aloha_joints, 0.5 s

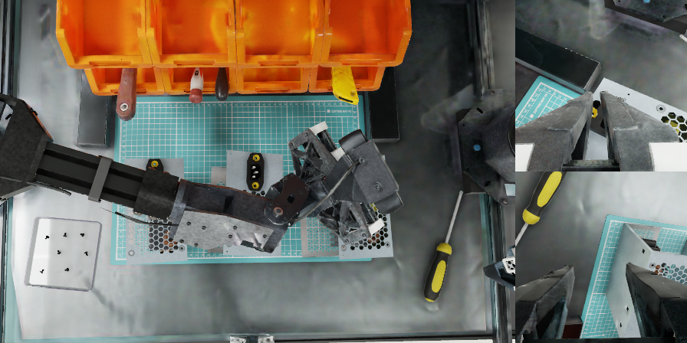R joints 65 -34 38 -16 70 -37, -193 -319 232, -15 34 -93, -25 90 37, 39. L joints -17 34 -21 -127 -49 112, -52 -162 192, 43 -69 -58, -87 -48 -8, 5. Camera -161 1 806, 16 -2 -99, -2 -100 2
[-0.289, 0.586, -0.371, -2.219, -0.862, 1.953, 0.09, 1.143, -0.598, 0.667, -0.283, 1.221, -0.641, 0.70]

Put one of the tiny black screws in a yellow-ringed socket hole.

[-0.282, 0.612, -0.374, -2.213, -0.864, 1.963, 0.03, 1.143, -0.598, 0.667, -0.283, 1.221, -0.641, 0.70]
